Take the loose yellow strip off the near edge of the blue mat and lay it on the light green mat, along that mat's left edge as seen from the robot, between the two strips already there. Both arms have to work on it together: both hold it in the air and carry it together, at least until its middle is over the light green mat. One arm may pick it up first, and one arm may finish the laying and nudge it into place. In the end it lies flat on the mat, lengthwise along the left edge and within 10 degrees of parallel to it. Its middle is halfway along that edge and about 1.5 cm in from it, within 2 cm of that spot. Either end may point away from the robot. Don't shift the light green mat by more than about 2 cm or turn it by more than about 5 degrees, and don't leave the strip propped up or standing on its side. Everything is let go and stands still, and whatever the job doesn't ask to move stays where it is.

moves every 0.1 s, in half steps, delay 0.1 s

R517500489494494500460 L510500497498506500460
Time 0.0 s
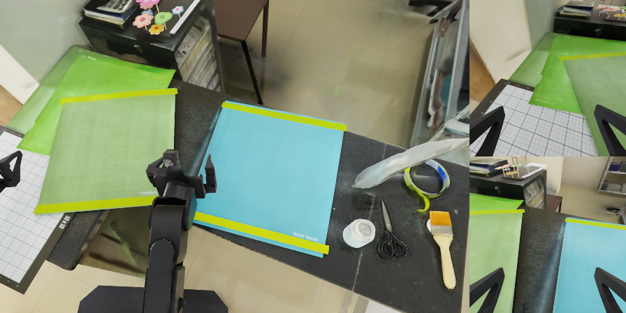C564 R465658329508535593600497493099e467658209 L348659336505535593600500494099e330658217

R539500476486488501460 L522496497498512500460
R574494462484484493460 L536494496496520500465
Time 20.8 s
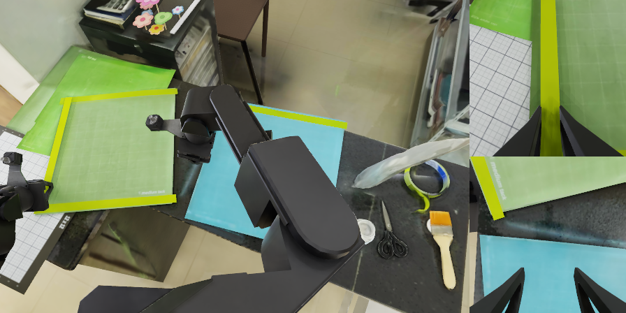C564 R470657330482598503517500599054e519589270 L372676320497580560600501504018e335659227

hold
L500500500500500500514
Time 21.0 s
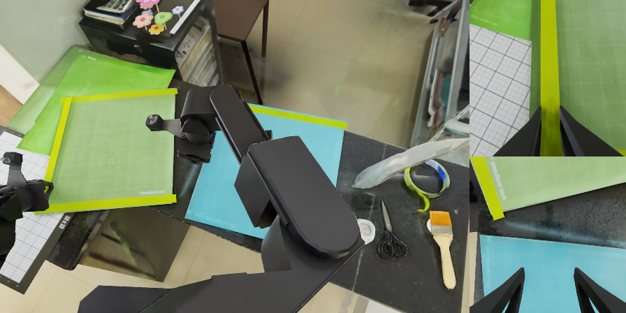C564 R470657330482598503517500599054e519589270 L372676320497580560600501504018e335659227

L500498500500500500513
L500496500500500500510
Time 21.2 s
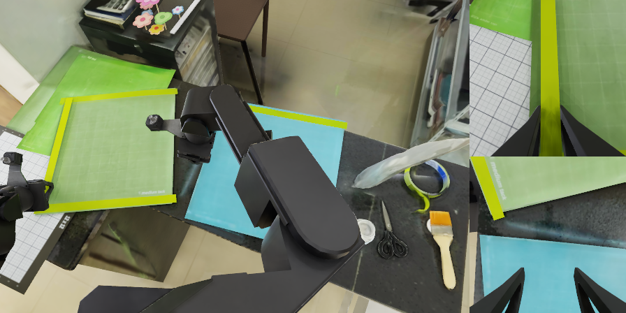C564 R470657330482598503517500599054e519589270 L372676320497580560600501504023e335659227

L500494500
L500476500
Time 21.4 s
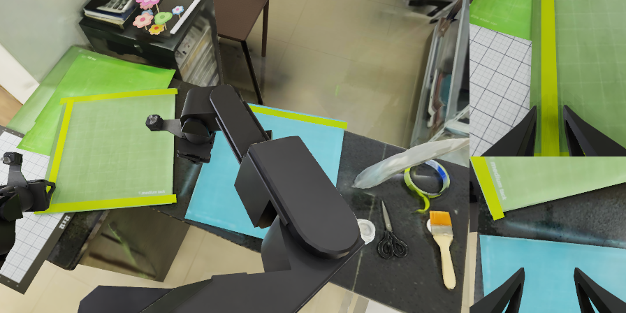C564 R470657330482598503517500599054e519589270 L372676320497580560600501504028e335659227

L500458502
L502428502518500501500
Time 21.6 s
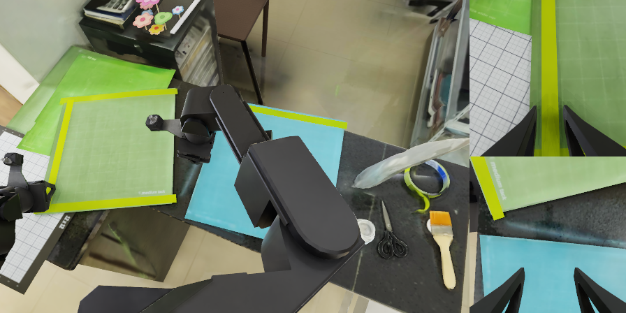C564 R470657330482598503517500599054e519589270 L372676319497582558600501504028e335659227

L504410498532500500500
L508414494526502497500
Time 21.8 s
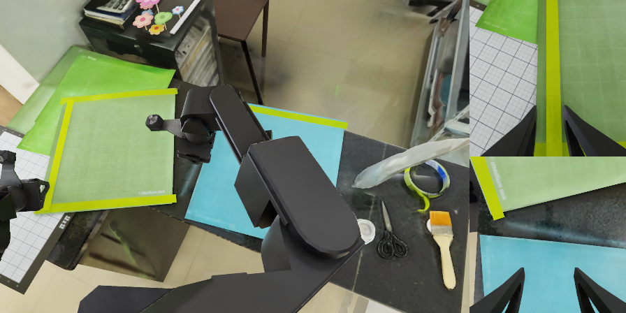C564 R470657330482598503517500599054e519589270 L370672319495580560600503505028e335659227

L511434485516504497500
L508454496512502499500
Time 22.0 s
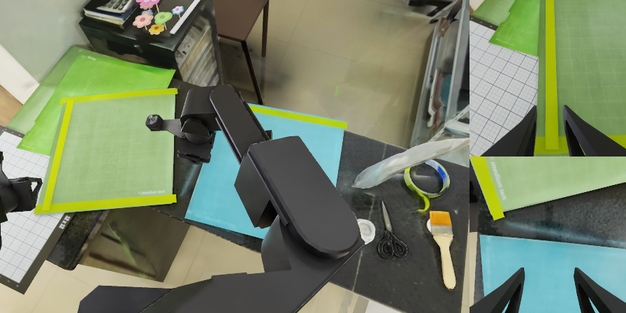C564 R470657330482598503517500599054e519589270 L371663318496573568600501505028e335659226

L508474498506502500500
L506488498
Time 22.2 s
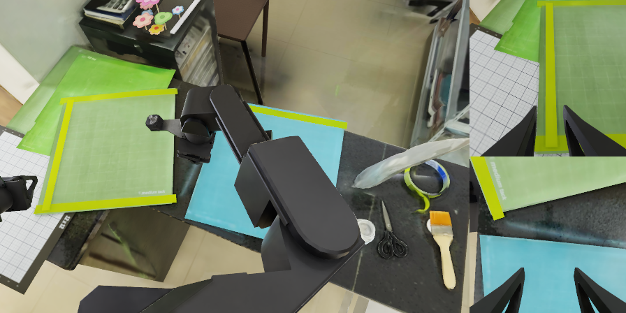C564 R470657330482598503517500599054e519589270 L371660318496571570600501505028e335659226

L506488498
L506488500
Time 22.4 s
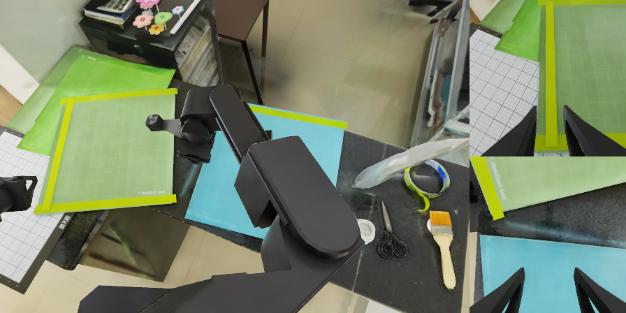C564 R470657330482598503517500599054e519589270 L371660318496571570600501505028e335659226

L506488500
L504492500
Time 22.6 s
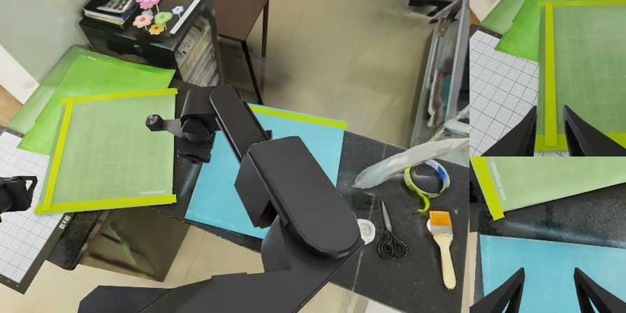C564 R470657330482598503517500599054e519589270 L371659318496571570600501505028e335659226

L502494500
L502496500
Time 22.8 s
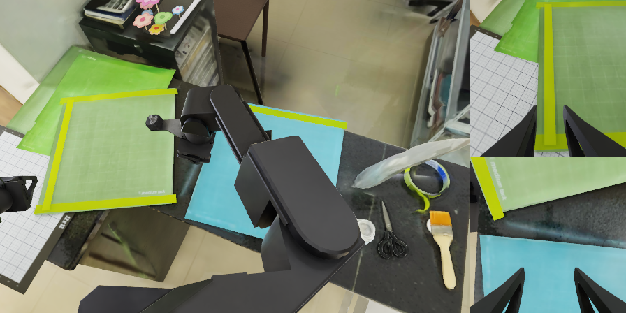C564 R470657330482598503517500599054e519589270 L371659318496571571600501504028e335659226

hold
hold
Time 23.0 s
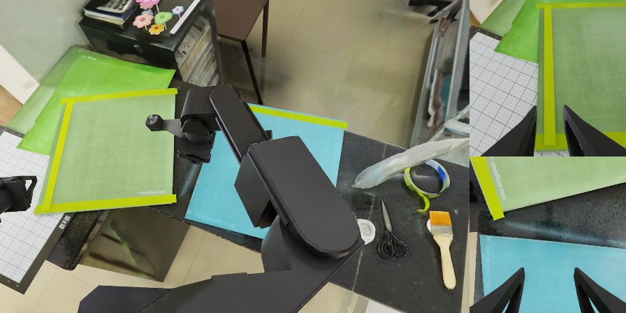C564 R470657330482598503517500599054e519589270 L372659318496571571600501504028e336659226

hold
hold
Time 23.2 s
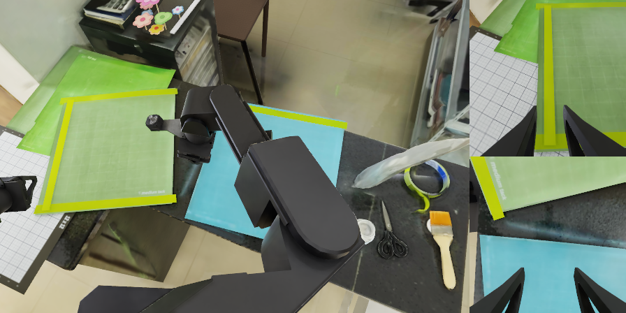C564 R470657330482598503517500599054e519589270 L372659318496571571600501504028e336659226

hold
hold
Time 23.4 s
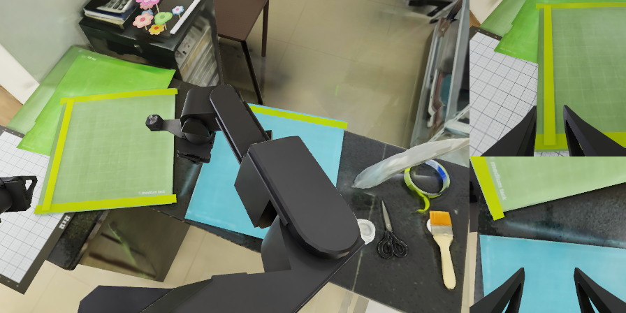C564 R470657330482598503517500599054e519589270 L372659318496571571600501504028e336659226

hold
hold
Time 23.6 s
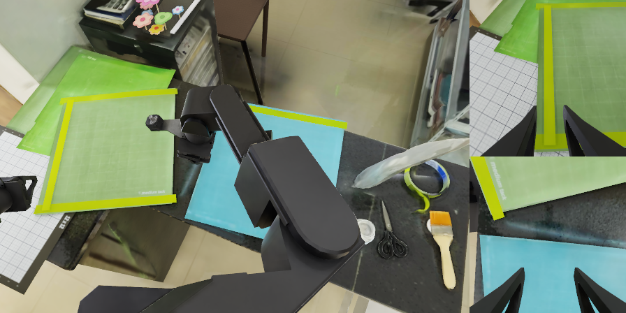C564 R470657330482598503517500599054e519589270 L372659318496571571600501504028e336659226

hold
hold
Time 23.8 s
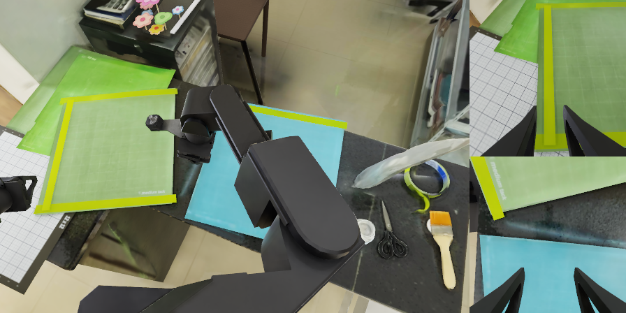C564 R470657330482598503517500599054e519589270 L372659318496571571600501504028e336659226

hold
hold
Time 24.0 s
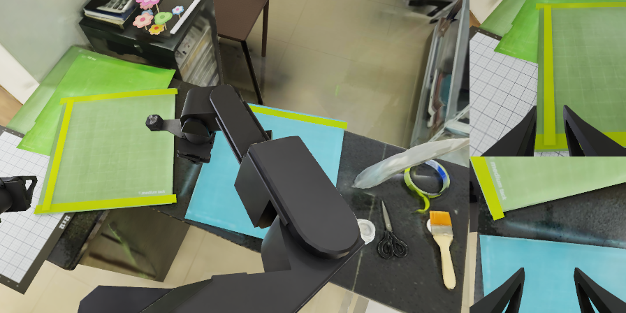C564 R470657330482598503517500599054e519589270 L372659318496571571600501504028e336659226

done
